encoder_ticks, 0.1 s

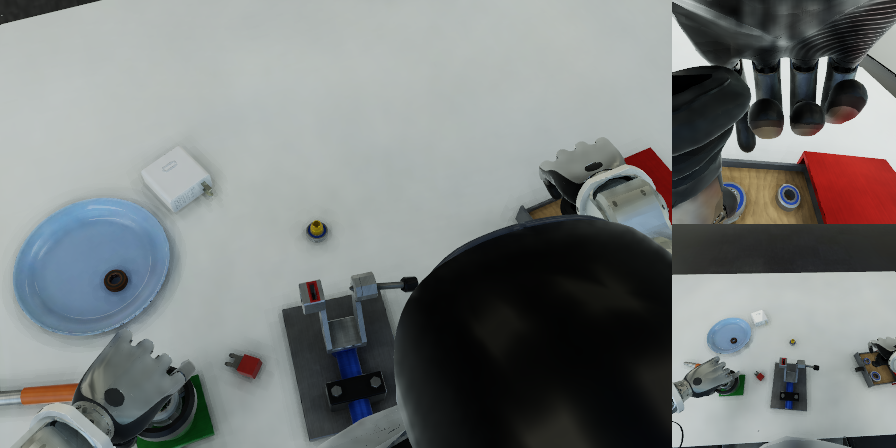R joints -2 -54 16 -18 -60 23 45, 283 -259 61, -2 -8 -100, -99 15 1, 30, tips -6 -69 136, -7 -113 134, 5 -76 88, 19 -80 85, 30 -85 75. L joints 22 44 26 -20 62 -61 -22, 194 215 64, 15 13 -98, 64 -77 -1, 69, tips -10 57 138, -10 141 132, 7 79 84, 22 81 85, 36 82 77. Camera -32 94 714, 48 -14 -86, -27 -96 0
2030,1435,2229,1841,1369,2307,2561,30,-6,-69,136,-7,-113,134,5,-76,88,19,-80,85,30,-85,75,2296,2543,2340,1817,2755,1351,1803,69,-10,57,138,-10,141,132,7,79,84,22,81,85,36,82,77

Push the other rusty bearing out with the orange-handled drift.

2030,1435,2229,1841,1369,2307,2561,34,-6,-69,136,-7,-113,134,5,-76,88,19,-80,85,30,-85,75,2295,2544,2339,1816,2750,1350,1803,50,-10,57,138,-10,141,132,7,79,84,22,81,85,36,82,77
